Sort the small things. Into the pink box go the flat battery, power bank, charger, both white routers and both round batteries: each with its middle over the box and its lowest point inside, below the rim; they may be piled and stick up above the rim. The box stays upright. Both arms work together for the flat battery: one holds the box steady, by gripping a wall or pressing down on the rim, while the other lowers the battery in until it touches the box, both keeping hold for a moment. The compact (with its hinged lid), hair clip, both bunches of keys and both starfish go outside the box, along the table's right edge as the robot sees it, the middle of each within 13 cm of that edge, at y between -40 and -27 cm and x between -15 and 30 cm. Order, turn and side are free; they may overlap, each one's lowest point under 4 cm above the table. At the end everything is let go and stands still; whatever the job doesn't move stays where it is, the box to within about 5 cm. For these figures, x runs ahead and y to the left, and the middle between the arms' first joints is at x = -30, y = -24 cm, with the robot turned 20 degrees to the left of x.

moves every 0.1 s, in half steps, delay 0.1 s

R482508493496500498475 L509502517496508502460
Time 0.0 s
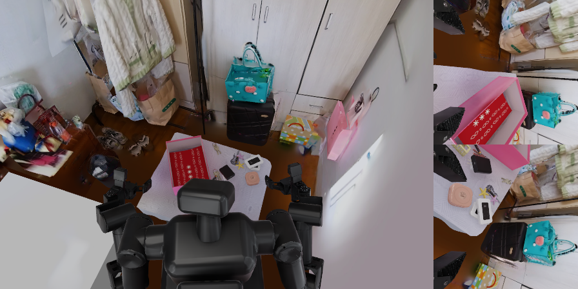C557 R570788398472557577595503533082e578776277 L411789392521558578597498475082e420779277

R465516486490500497475 L518504533494514502460
R443522481486500495478 L525502546492520504461
R437524480484500493487 L529504550490524503475
R439518482486498497500 L524502543494522504491
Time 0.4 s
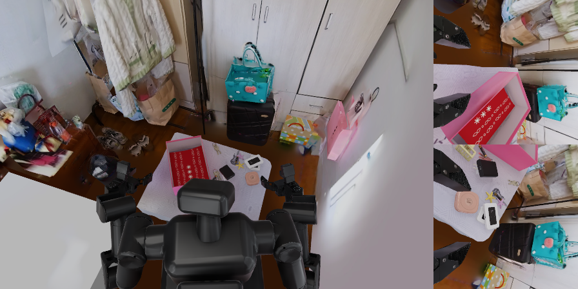C557 R561793394475565572595503531058e577777280 L415790400529564571593498463042e411778285

R441520483492496498500 L520502539494520504500
R463512488490500495500 L513502523496512502500
R457512482482500497500e607464560 L513500525496514504500
R473510488484504495500e619458563 L511504515496510502500
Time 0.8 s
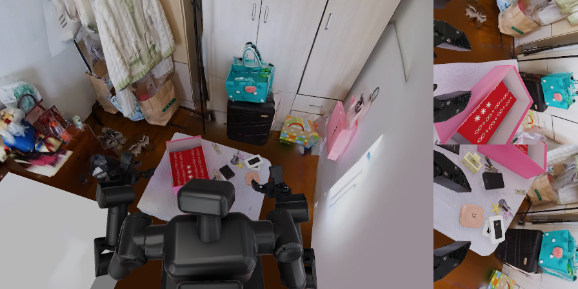C557 R551797392473568568594503533058e578777283 L417791405536567565589498454040e403775294

R469510478476508491500e613462585 L513500525496512504500
R477500477480508491500e608458574 L513502519496510502500
R460502466474508491500e605456588 L515500525496514504500
R450508457469508488500e606446600 L518504529494520504500
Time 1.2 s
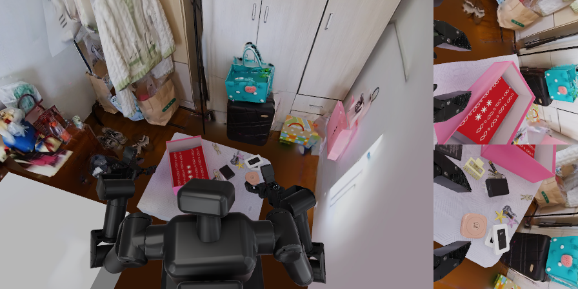C557 R545800392476572565594502533058e588774290 L420792409539570560585498447040e398772301

R439522448461508488500e600442614 L520502537494522506500
R459526450463508488500e585444597 L513502525496514504500
R461542448459508484500e558454600 L515502523496514506500
R452548455463506484500e523474595 L516504529494520506500
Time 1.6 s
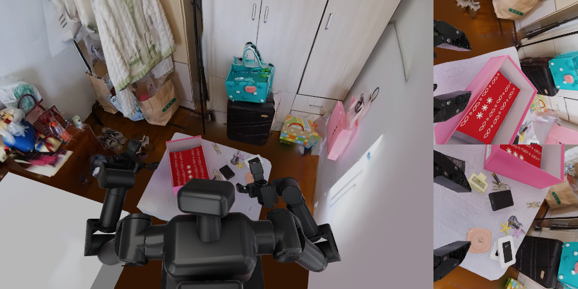C557 R536802386483584551596502528058e598768304 L423793415543574552578498438040e393768310

R436540468473500490500 L520502535494522508500
R455522481486498495500 L511500523496512506500
R457520484486498495500e516464571 L515500523496514504500
R449526479480500493500e522438603 L516504529494520506500
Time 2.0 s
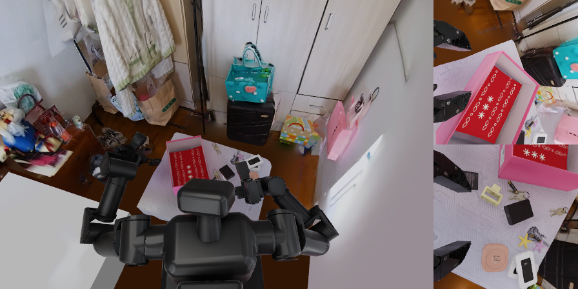C557 R525808381487592538596502527058e600764320 L426793420546577544570498429040e390762318

R441530477478500491500 L516504535496522508500
R461520484488498493500 L511500523498514506500
R463520486488498493500 L513502523496514506500
R449526479482500493500e467466582 L518504531496520508500
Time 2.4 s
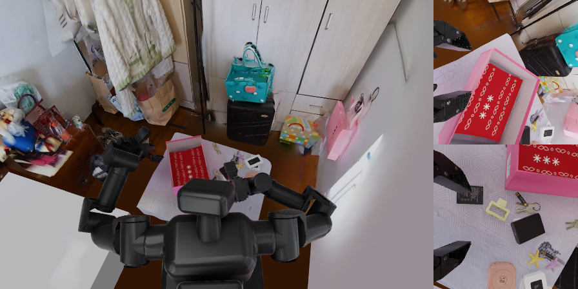C557 R515813376491596527597502526058e598756337 L429794425548580535561498421040e389757327

R443528479482500491500 L516502539495522510500
R455540481484500491500 L521504545495526512500
R463552486484500493500 L527504556495530514500
R482536491490500495500e474490529 L520502535498518508500
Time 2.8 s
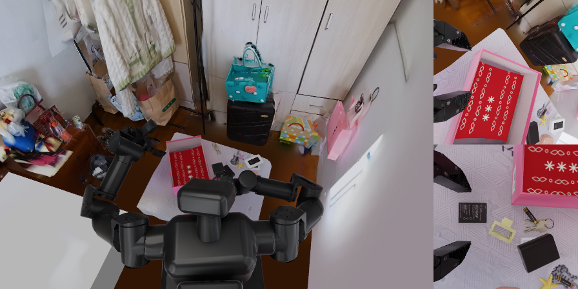C557 R504821372496599515597500526058e591753349 L433796434547585523545499411040e392751338

R496512498e496472528 L516500535498516508500
R504500504 L518506537495520510500
L522502539497520510500
L513498525500512504500
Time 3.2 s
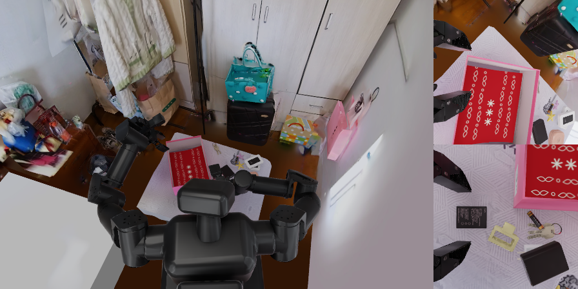C557 R504822372497599514597500526058e589750353 L436796441544588515534499406040e397746348

Re503468522 L511500519500508504500
Re504460528 L511504519500508504500
R506500504 L513502519500510504500
R504500500 L507500516498508504500
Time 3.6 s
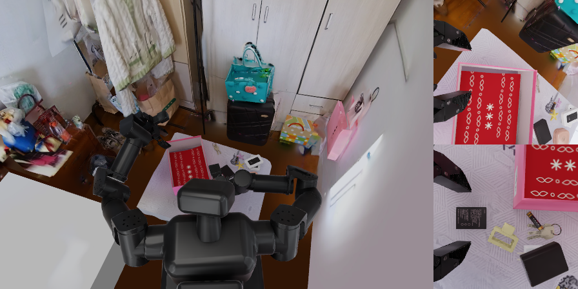C557 R503822372496599513597500526058e589746356 L438797445543589513528500404040e401744353

L507500512500506502500
Re501472518 L509500513500506502500
Re499466522 L507502510
R504500502 L507500510500504502500
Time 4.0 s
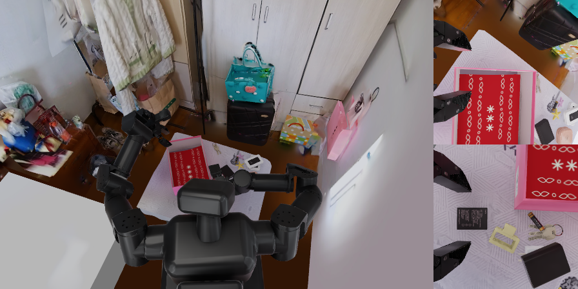C557 R503822372496599513597500526058e589744357 L439797447542590510525499403040e404741356

L505500510500506504500e507482512
L504500506e501484510
Re500486508 L504498502
Re500486508
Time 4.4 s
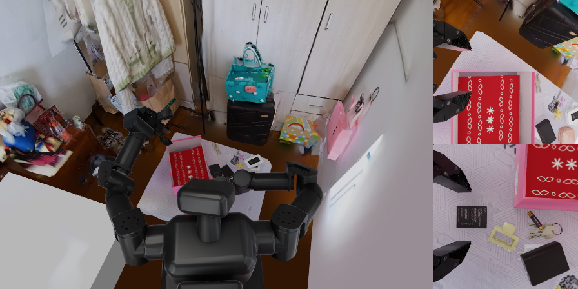C557 R504822372496599513597500526058e589741359 L440797448541591509522500403040e406739358

hold
hold
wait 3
R502502502 L500504500
R502504502 L502508500
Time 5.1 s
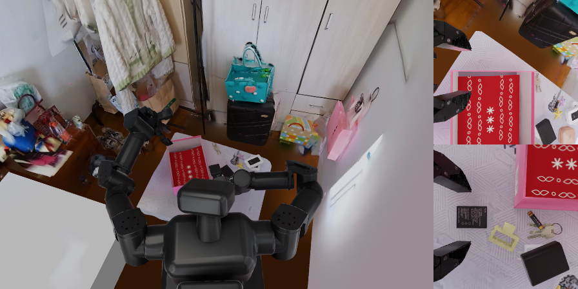C557 R504822372496599513597500526058e589740360 L440797449541591509522500403040e406739358

R502506502 L504512500
R504508504e497482512 L506514498
R504508504e495478514 L510514499
R506506506500502498500 L510514499
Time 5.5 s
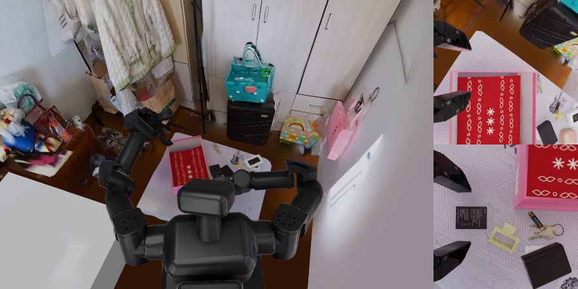C557 R504823373496599513597500526058e589739361 L440799449541591510523500403040e406740358

R502508504 L508514498
R502508504 L508514498
R502506502e497484510 L508512498
R502506502e495482512 L508512498
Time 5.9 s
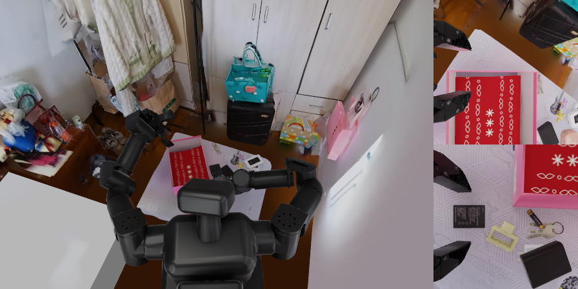C557 R504825373496599512597500525058e588737362 L441801449541591510523500403040e407740358

R504506504 L506512498
R502508502 L508512498
R502508502 L508512498
R502508502 L508514498
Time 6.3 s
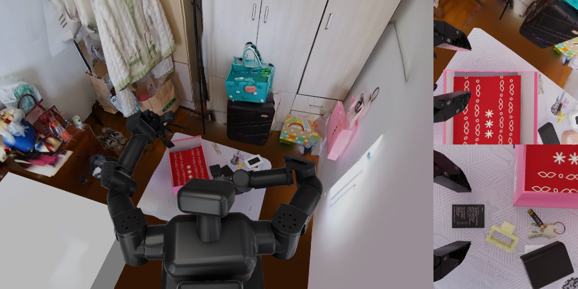C557 R504826373497599513597500525058e587735363 L442803449541591510523500403040e407741358

R502508502e496488508 L508514500500500498500
R500510502e493486510 L508514498
R502508504 L508512498
R504506502 L508510500
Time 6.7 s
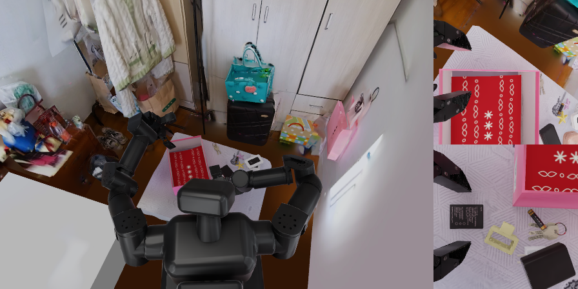C557 R504827373497599513597500525058e587734364 L443806449541591510523500403040e408742358

R502506502 L506504500
R502508504 L504502500
R502510502
R502512500
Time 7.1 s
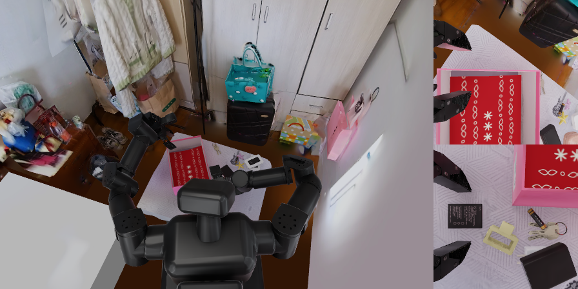C557 R504828374497599513597500525058e586734364 L443807449541591510523500403040e409742358

R500512500e494494506 L504498500
R502510502e494492506 L504498500
R500500500 L500500500
R500500500
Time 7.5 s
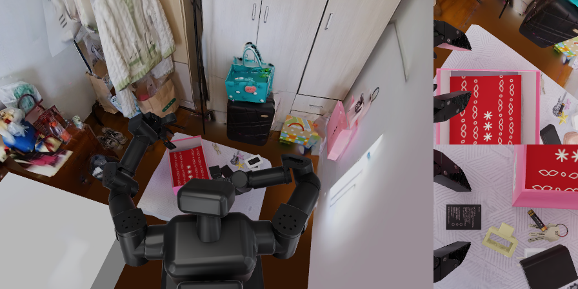C557 R503829374496599513597500525059e585733365 L443807449541591510523500403040e409742358

hold
hold
R502498500
R502492500
R502494502
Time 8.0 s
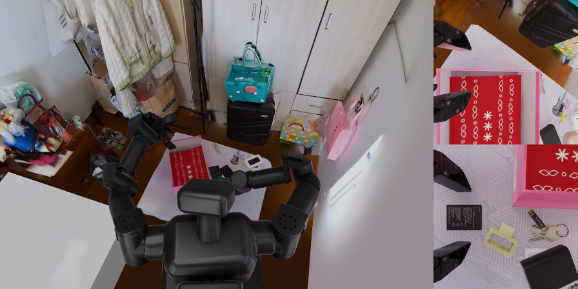C557 R503829373497599513597500525059e585733365 L443807449541590510523500403040e409742358

R500496502
hold
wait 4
R502498506500500502460 L500500500500500500460
R504498508500500502460 L500500500500500500460
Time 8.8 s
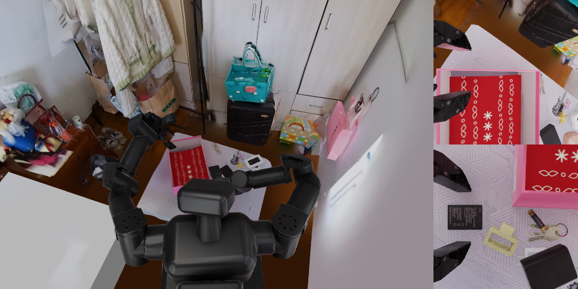C557 R503828374496599513597500525052e585733365 L443807449542590510523500403030e409742358

R502498506500500500460 L500500500500500500470
R500500502500500500460 L500500500500500500489
R500500500500498500460
R500500500500498500460
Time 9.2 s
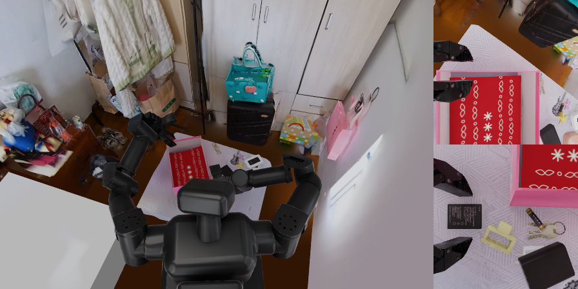C557 R504828374496599513597501526045e586732365 L443807449542590510523500403002e409742358

hold
R500484500502502498490
R498466500
R492434504504500502490
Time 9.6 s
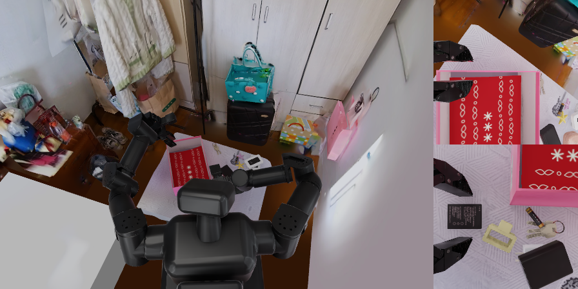C557 R504825374497599513597499525045e586731365 L443807449542590510523500403002e409742358

R491412510506500502490
R475400521508500502490
R460396532510500505490
R439410549510500505490
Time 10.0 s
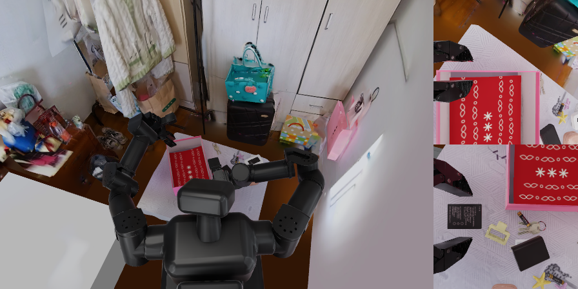C557 R500806377496598517597499524045e585723368 L443807449542590510523500403002e409742358

R428428560510500503490e438442537
R432456560510500503490e434448534
R444476561510500501490
R449490551506500500490
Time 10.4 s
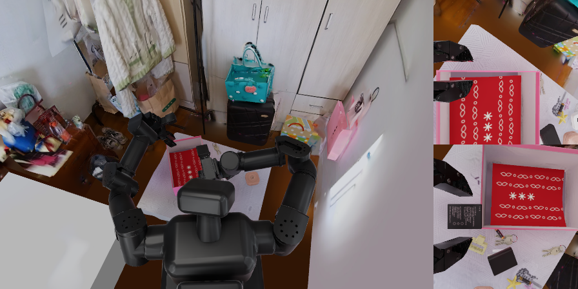C557 R487796388494597523597500525045e575715373 L443807449542590510523500403002e409742358

R466494532
R466502534504502502490e461478510
R456512542506500500490e447480511
R451516551508500498490
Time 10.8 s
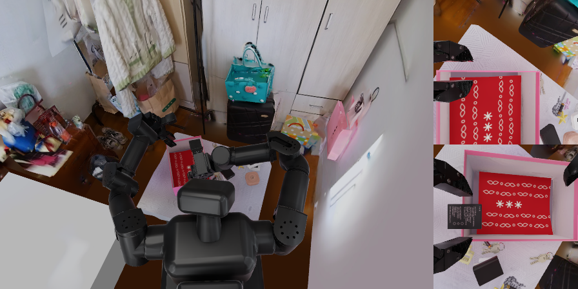C557 R477796396493596526597500525045e566713376 L443807449542590510523500403002e409742358

R470512534
R478528529504502500490
R474548533504500502490
R470560532504500500490
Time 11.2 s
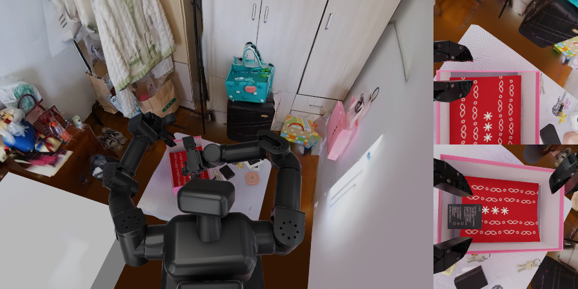C557 R470801403492595530597500525045e558714377 L443807449542590510523500403002e409742358

R483538523
R491542514
R493550516504500500490
R497554512e492548494
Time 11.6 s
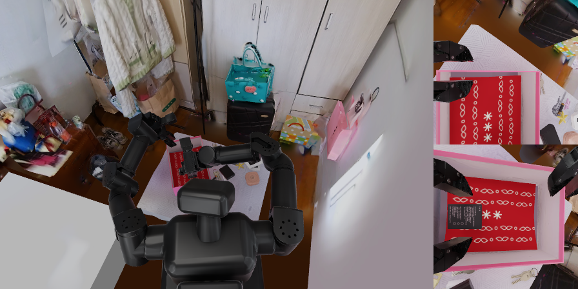C557 R467810408492594532597500525045e552719376 L443807449542590510523500403002e409742358

R498544506e496546492
R496524502
R496518502
R496518504
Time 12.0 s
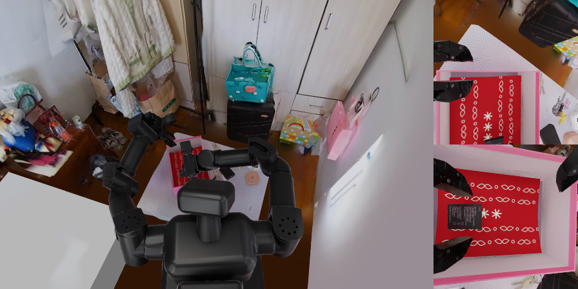C557 R467816409492594533597499525045e551725375 L443807449542590510523500403002e409742358

R498522502
R500520502502500500490e502526494
R500518502e504528492
R500516498
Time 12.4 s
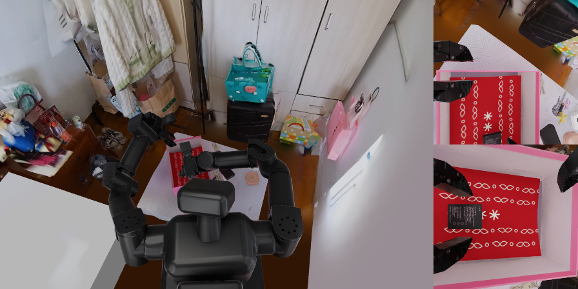C557 R466819409492594533597499525045e550728375 L443807449542590510523500403002e409742358

R500514502
R498514502
R498510500
R500506498e502514496
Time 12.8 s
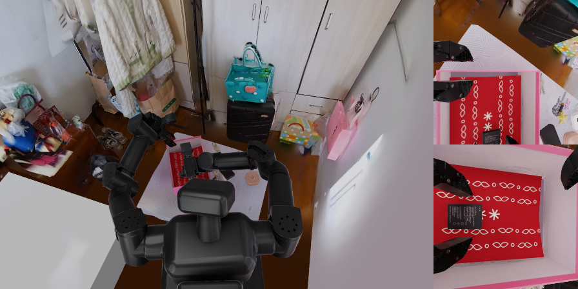C557 R466821410492594533597500524045e550730374 L443807449542590510523500403002e409742358

Re504514496
hold
hold
hold
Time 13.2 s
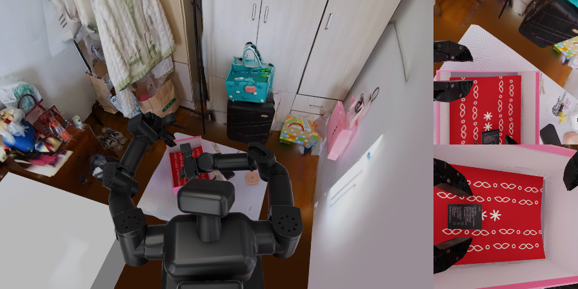C557 R466822410492594533597500525045e550732374 L443807449542590510523500403002e409742358

R502506502
R502510500
R500512500
R500512498
R500512498
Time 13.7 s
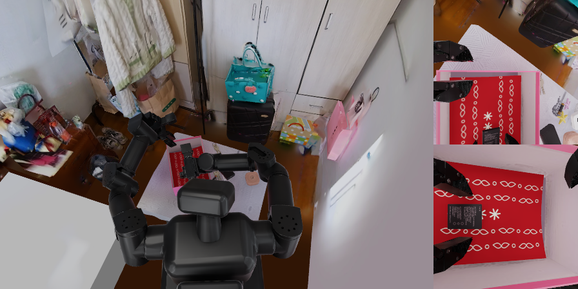C557 R467823410492594534597499524045e550733373 L443807449542590510523500403002e409742358

R500512498e502520494
R500500500
R500500500
hold
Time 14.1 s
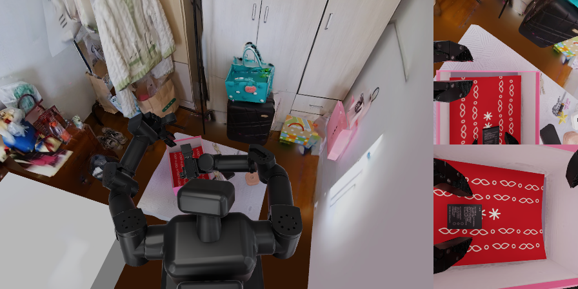C557 R467824410492594534597499525045e550734373 L443807449542590510523500403002e409742358

hold
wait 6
R498502500
R500504502
R502504502
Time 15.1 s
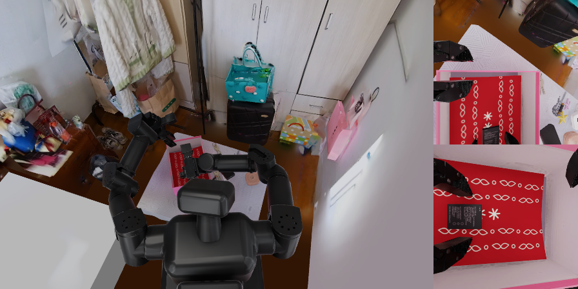C557 R466824411492594534597500525046e550734373 L443807449542590510523500403002e409742358

R500500500
hold
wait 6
R500500500500500500515 L500500500500500500524
R500500500500500500515 L500500500500500500524
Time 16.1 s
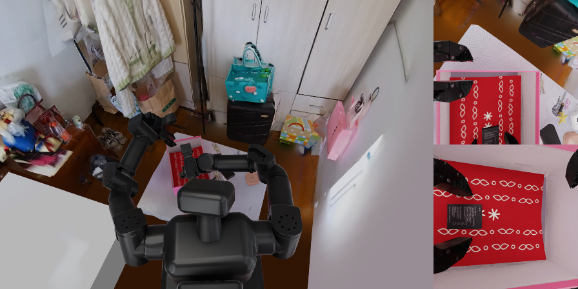C557 R466824411492594533597500525046e550734373 L443807449542590510523500403005e409742358

R500500500500500500513 L500500500500500500520
R502500500500500500507 L500500500500500500509
hold
hold
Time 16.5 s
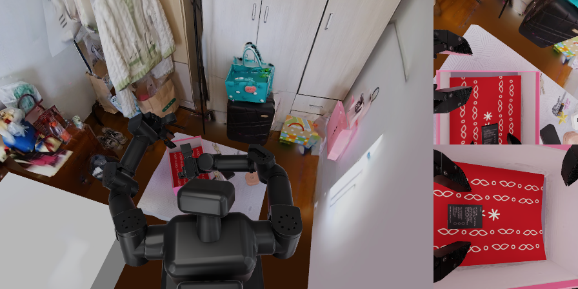C557 R466824410492594533597500525059e550734373 L443807449542590510523500403025e408742358

hold
R502482498500500500511 L492484498
R502464494500500500511 L486468497
R500434492502496502509 L472446494
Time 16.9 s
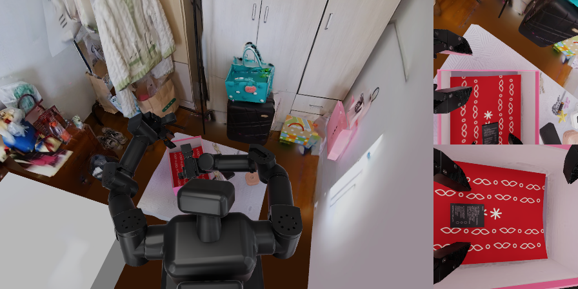C557 R467821409493594533597499525066e551733373 L442805448541591509522499403025e407741357

R501418490502492502500 L462430496
R506416492500490500500 L448438497
R510422493500490500500 L442454495
R514426495502490502500e532470504 L440462493
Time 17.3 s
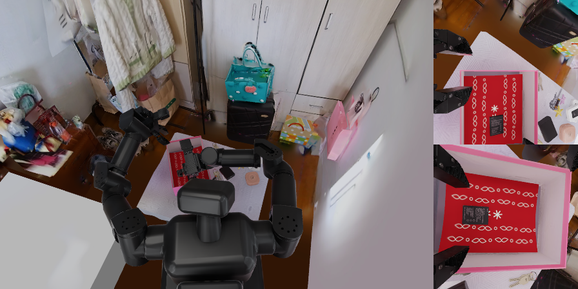C557 R469806407491594532595499530070e557726375 L433794446541591509523499403025e401738356

R526432493502490502500e542468502 L440472493
R536438494502490502500 L436480492
R540442498502490500500 L436488490
R550460501502488500500 L444488493
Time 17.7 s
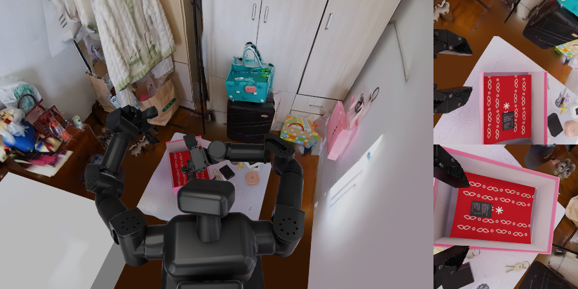C557 R476794405488594531593500537070e567720375 L421790444541591509522500403025e395735353

R562476506502488500500 L452488493e476478491
R566486506500490500500 L454488493e478476493
R564500508500490500500 L468492496
R565512512502490500500 L490498499
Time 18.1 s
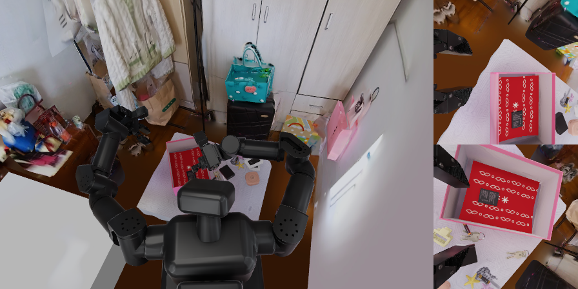C557 R489792406485594530590500544070e578717372 L412788443542590510523500403025e392733352

R565518512502490500500
R566520508500490500500
R566524508500490500500
R566524510500492500500
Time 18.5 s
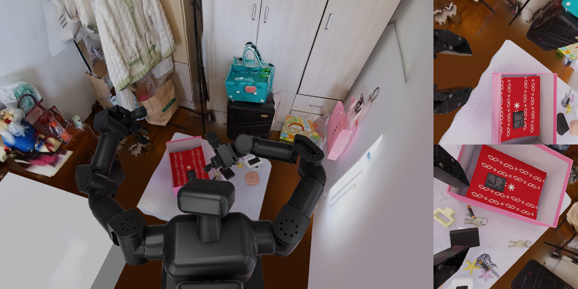C557 R502796409483594530586500551070e588716367 L412788443541590510523500403025e391732351

R556534505498492500500 Le494486500
R546538505498492500500 Le492486500
R538538502498494498500 L494498500
R530528504
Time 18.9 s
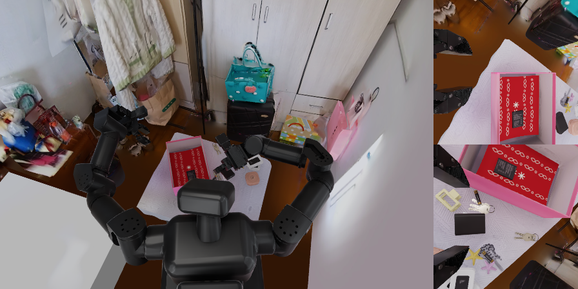C557 R512803410481594528583500555070e594718364 L413788443542590509522500403025e391731352

R516526503500496500500
R510526503
R508522498
R506518500
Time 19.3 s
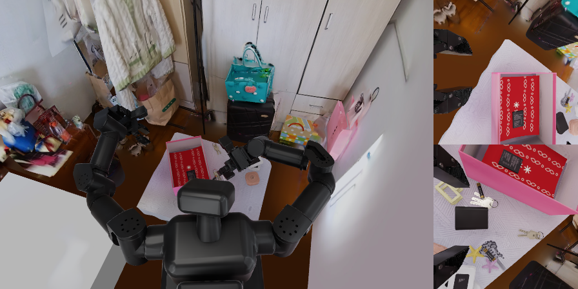C557 R514807410480594528582500557070e595719363 L413788443542590509522500403025e391730351

R504514502500498500500
R504514502
R504512500 Le494488500
R504512500 Le494488500
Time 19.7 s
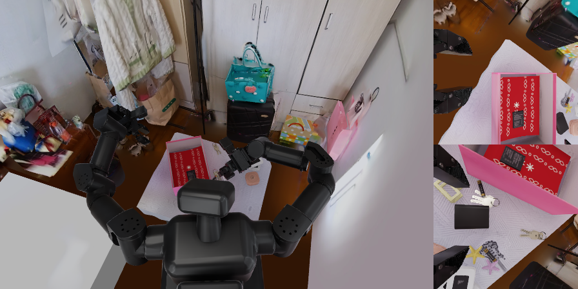C557 R515810410480594528582500558070e596720362 L413788443542590510523500403025e391730351

R502512500
R502508500
hold
hold
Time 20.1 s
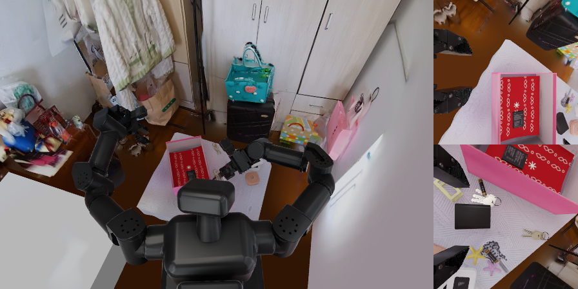C557 R515811410480594528582500558070e595721362 L413788443542590509523500403025e390729351

hold
R498514506
R495526510
R498522504
R498518504
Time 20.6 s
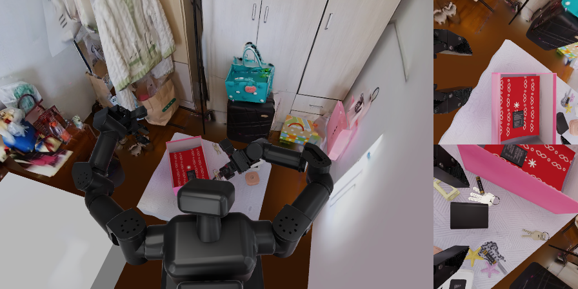C557 R515815411480594528582500558070e594722363 L413788443542590509523500403025e390729351

R496516506500502500500
R496518504
R498514504
R500508502
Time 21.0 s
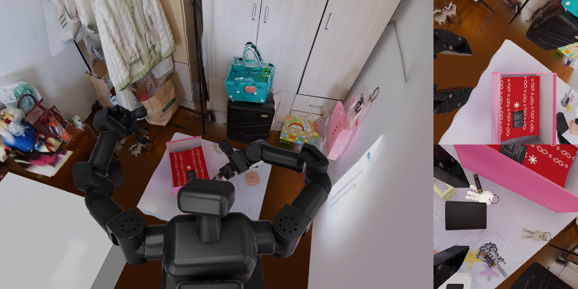C557 R514818412480594528582500557070e593724363 L413788443542590509523500403025e390729351

R500508502
R498510504
R496512504
R498512504
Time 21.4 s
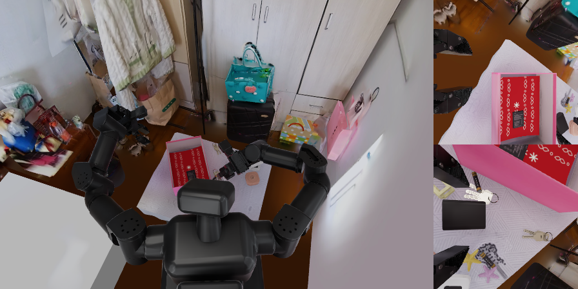C557 R514820413480594528582500557070e592725364 L413788443542590509523500403025e390729351

R500508500
hold
hold
hold
